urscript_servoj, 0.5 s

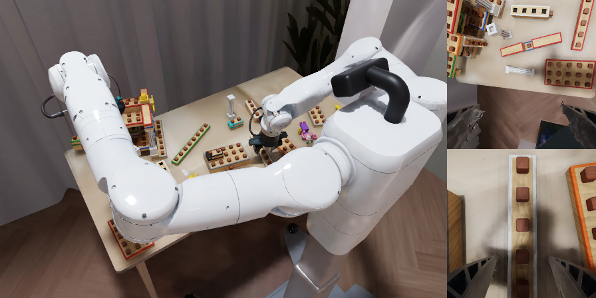R joints -6 -58 -27 -99 155 -6 -62, 408 -111 21, 25 -8 -97, -31 -95 0, 56. L joints -31 -17 18 -79 -6 6 -87, 464 454 342, 26 0 -97, -97 -1 -26, 88. Camera -238 542 957, 57 -40 -71, -58 -82 0
servoj([-0.1107, -1.0057, -0.4741, -1.7346, 2.6998, -0.1111, -1.0752]) # right
rq_move(94) # right
servoj([-0.5324, -0.3049, 0.3198, -1.3828, -0.0995, 0.0990, -1.5210]) # left
rq_move(0) # left

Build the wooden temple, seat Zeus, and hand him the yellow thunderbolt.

servoj([-0.1115, -1.0027, -0.4699, -1.7290, 2.7052, -0.0984, -1.0723]) # right
rq_move(216) # right
servoj([-0.4954, -0.2631, 0.3230, -1.4539, -0.1456, 0.2172, -1.4280]) # left
rq_move(94) # left
